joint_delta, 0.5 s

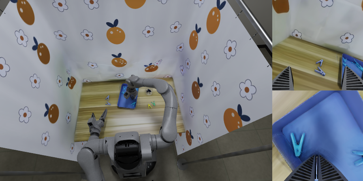R joints 31 -16 -128 -83 24 -11 58, 517 -42 19, 0 0 -100, 71 71 0, 4. L joints 142 -16 -10 -167 -17 32 -12, 345 253 153, 92 -3 -40, 11 -95 31, 119. Camera -146 -44 1385, 48 -3 -88, -8 -100 -1

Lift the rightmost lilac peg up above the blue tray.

R540486510476515499527496
